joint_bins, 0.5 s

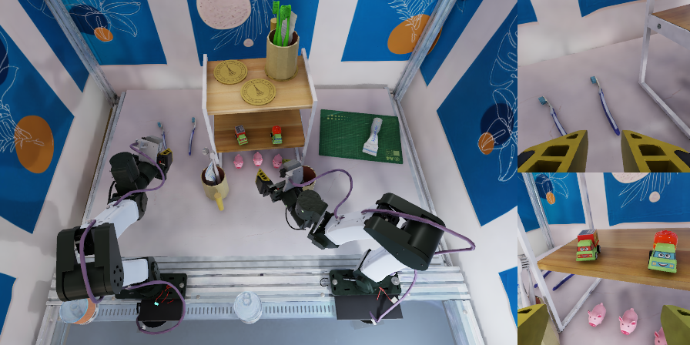R joints 53 87 20 68 25 8, 289 -48 190, 88 47 1, 46 -87 -15, 75. L joints 8 73 26 30 24 12, 375 289 167, 91 -29 -30, -32 -94 -8, 20. Camera -164 -7 960, 50 0 -87, -2 -100 -1

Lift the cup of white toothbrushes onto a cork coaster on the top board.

89 87 112 86 102 135 208 128 128 128 128 128 128 58
